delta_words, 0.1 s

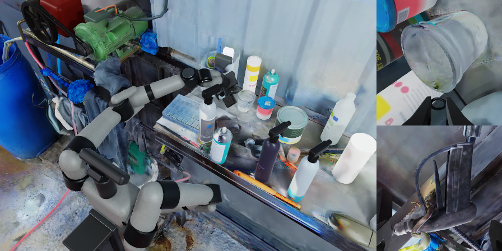R -114 1327 818, 41 19 89, -67 72 16, 75. L 203 942 1021, 63 72 28, -75 66 -1, 11. Camera 1053, 0 75 66, 100 0 0

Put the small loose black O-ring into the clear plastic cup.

R right 0 tipaway 0 open 1 L right 1 up 8 ccw 1 tipright 1 close 6
